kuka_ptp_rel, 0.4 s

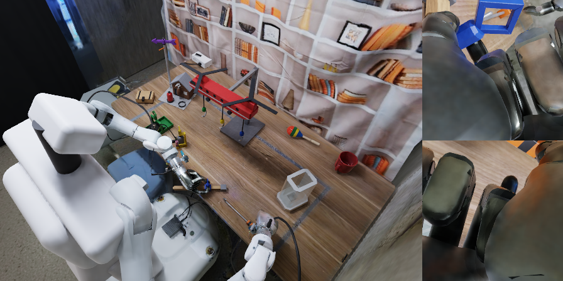R joints -102 -48 34 -108 -28 25 28, 361 -399 51, 0 17 -99, -100 0 0, 30, tips -43 -141 242, -41 -180 242, -18 -139 143, 9 -133 147, 29 -139 138. L joints 25 47 81 -101 153 14 33, 349 -124 38, 70 -67 -26, -69 -72 0, 13, tips -11 163 229, -13 184 229, 1 151 133, 23 148 131, 42 154 122. Camera -56 -562 1185, 42 43 -80, 72 -70 0

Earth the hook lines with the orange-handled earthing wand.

R: PTP_REL {A1 0.26, A2 0.57, A3 -1.65, A4 0.31, A5 -1.65, A6 -0.17, A7 -1.44}
R: GRIP(32.5)
L: GRIP(0.0)
